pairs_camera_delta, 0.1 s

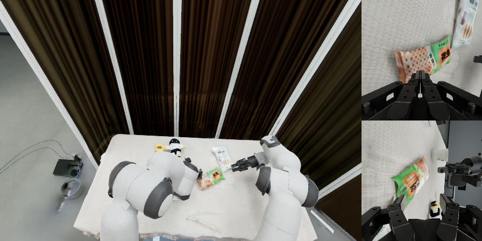R 358 322 1167, -92 36 15, -36 -60 -71, 56. L 122 372 1125, 57 44 69, 77 -59 -26, 1. Camera 1150, 3 -70 -72

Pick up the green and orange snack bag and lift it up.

R: position x=-5 y=+3 z=+8 rotation rx=-0.9 ry=-0.3 rz=+1.0 grip=-1 | L: position x=+5 y=+8 z=+12 rotation rx=+0.4 ry=-0.5 rz=-0.1 grip=-1
